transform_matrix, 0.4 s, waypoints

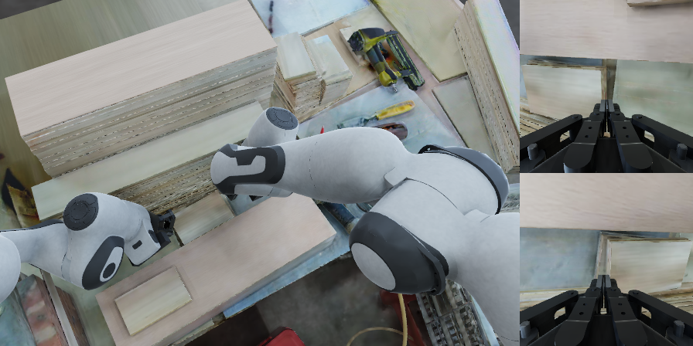R 636 -12 79, 2 36 -93, -33 88 33, 1. L 578 174 79, 15 -31 -94, -27 90 -34, 1. Camera 156 48 1097, 45 -13 -88, -27 -96 0
right matrix: -0.944 -0.331 0.018 0.636 -0.303 0.883 0.359 -0.012 -0.134 0.334 -0.933 0.079; gripper: 0.001
left matrix: -0.950 -0.273 0.150 0.578 -0.307 0.898 -0.314 0.174 -0.049 -0.344 -0.938 0.079; gripper: 0.001

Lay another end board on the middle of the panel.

right matrix: -0.943 -0.333 0.022 0.637 -0.303 0.881 0.362 -0.012 -0.140 0.335 -0.932 0.069; gripper: 0.000
left matrix: -0.950 -0.273 0.151 0.579 -0.308 0.899 -0.312 0.175 -0.051 -0.343 -0.938 0.069; gripper: 0.000
